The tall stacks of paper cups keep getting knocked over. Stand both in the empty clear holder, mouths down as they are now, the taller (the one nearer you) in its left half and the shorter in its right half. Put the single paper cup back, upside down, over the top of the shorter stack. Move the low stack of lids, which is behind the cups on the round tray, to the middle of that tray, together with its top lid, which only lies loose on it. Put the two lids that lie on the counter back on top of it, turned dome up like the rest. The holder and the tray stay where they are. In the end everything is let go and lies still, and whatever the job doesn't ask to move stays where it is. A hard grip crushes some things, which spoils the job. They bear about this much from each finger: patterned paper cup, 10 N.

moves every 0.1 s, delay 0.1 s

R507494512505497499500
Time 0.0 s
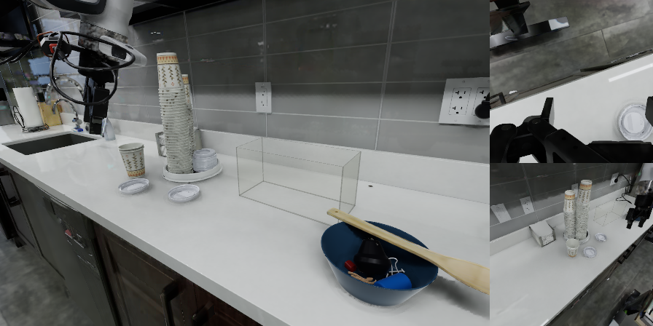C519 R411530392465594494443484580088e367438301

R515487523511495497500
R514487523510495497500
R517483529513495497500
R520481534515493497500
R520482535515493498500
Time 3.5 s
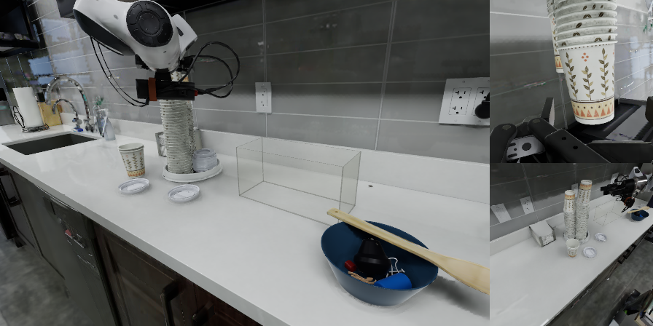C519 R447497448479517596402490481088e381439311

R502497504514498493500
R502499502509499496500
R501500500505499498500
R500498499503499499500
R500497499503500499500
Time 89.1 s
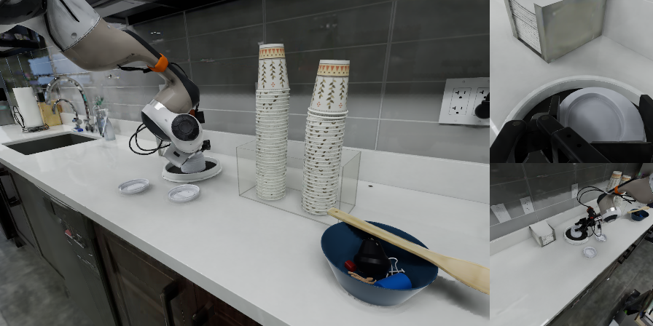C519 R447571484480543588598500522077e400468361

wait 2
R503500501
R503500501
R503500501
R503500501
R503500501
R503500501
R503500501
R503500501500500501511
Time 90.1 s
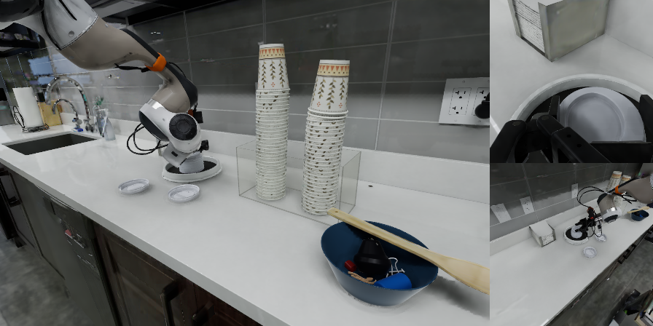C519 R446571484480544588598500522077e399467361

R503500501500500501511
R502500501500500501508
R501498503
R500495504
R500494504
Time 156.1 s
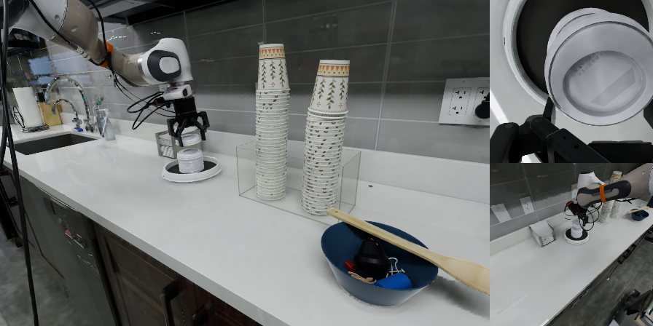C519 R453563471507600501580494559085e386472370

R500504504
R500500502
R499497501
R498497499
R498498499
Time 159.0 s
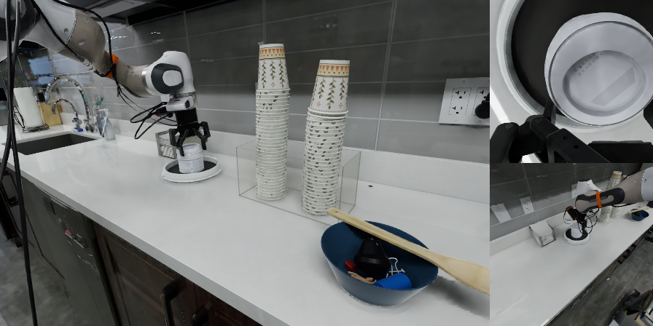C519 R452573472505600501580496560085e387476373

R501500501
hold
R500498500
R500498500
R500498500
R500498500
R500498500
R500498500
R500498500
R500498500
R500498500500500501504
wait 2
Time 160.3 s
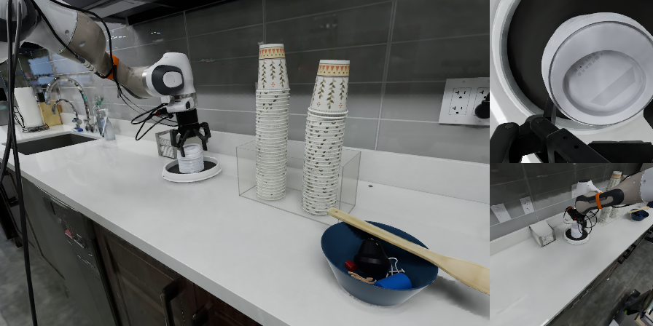C519 R453573473506600501580495560086e387477373

hold
hold
R499500498
R499500498
R499500498
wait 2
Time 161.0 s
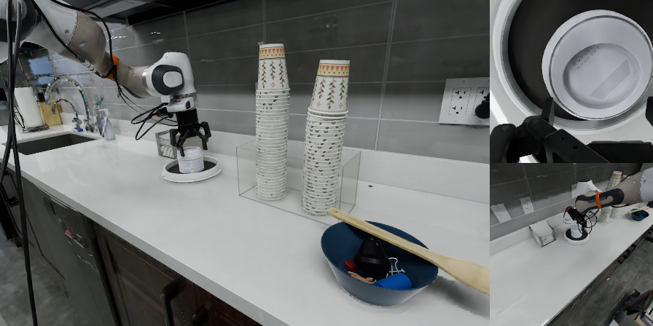C519 R453573473505600501580495560088e387477373

R503488496
R506476492
R506457491
R504442492
R501433494
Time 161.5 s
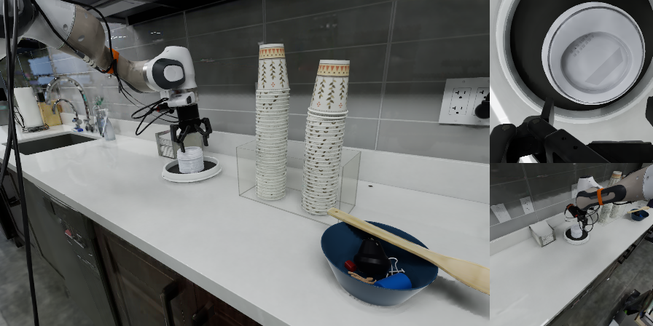C519 R454567472504600501580496560088e388475372

R499431495
R500437496
R501445496499500497500
R503466497498501497500
R504484498498501497500
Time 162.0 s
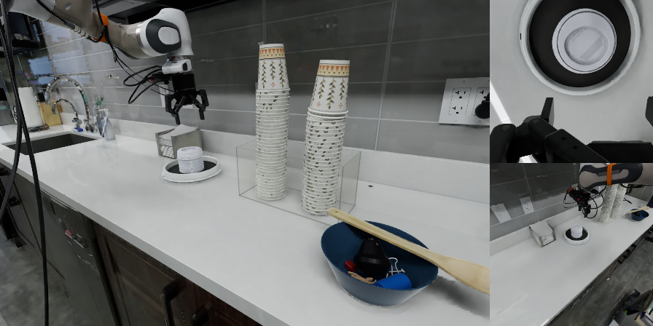C519 R453542471503600503579496561088e388469367

R504497498498502497500
R505503498498502497500
R505504499498502497500
R505504499498502497500
R504504500499502497500
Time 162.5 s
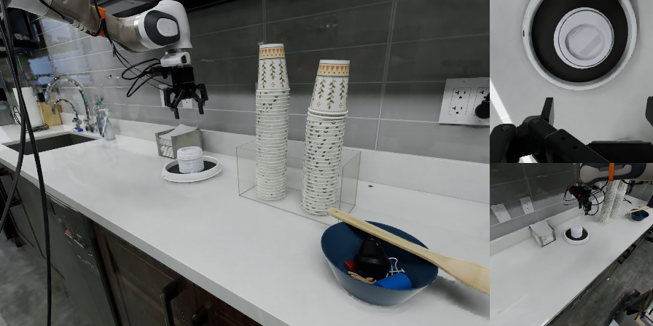C519 R453539470503600502579496561088e388468366

R502503501
R500502502
R499501503
R499500504
R500500503
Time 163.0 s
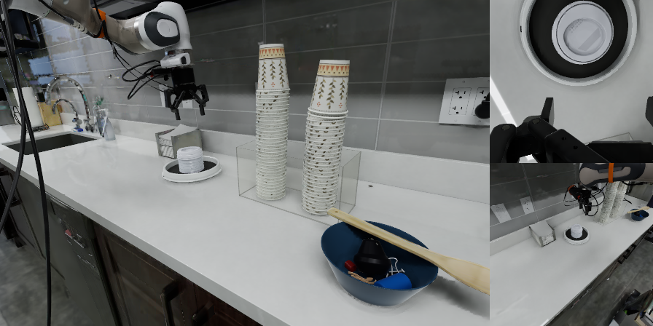C519 R454539469505600500580496559088e388468366

R501500503
R501500502
hold
hold
hold
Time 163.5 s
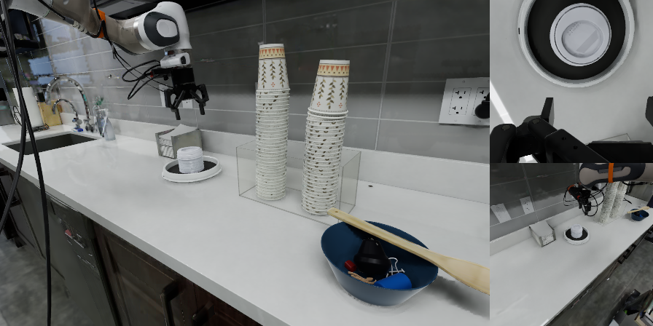C519 R454539470506600501580495560088e388468366

hold
hold
hold
hold
hold
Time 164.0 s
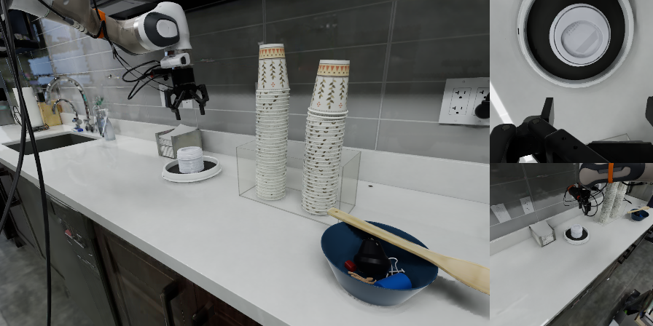C519 R454539470506600501580495560088e388468367

hold
hold
hold
hold
hold
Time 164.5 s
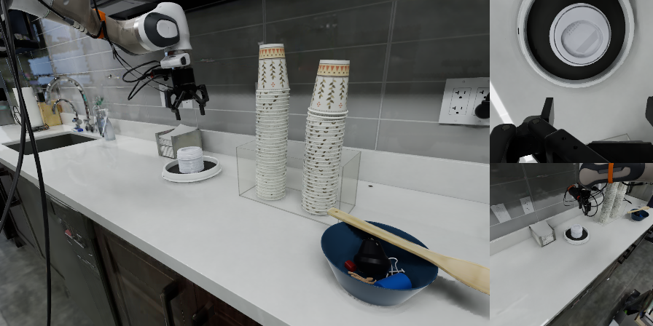C519 R454540470506600501580495560088e388468367

hold
hold
hold
hold
hold
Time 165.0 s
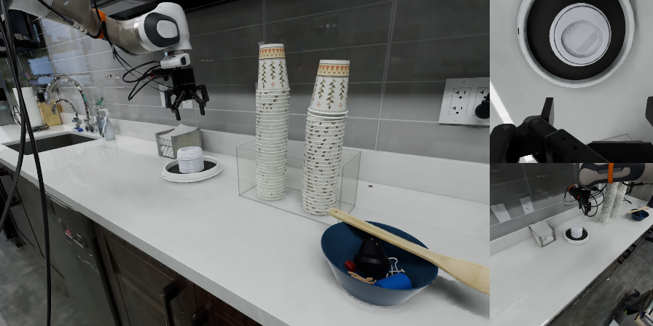C519 R454540470506600501580495560088e388468367

done
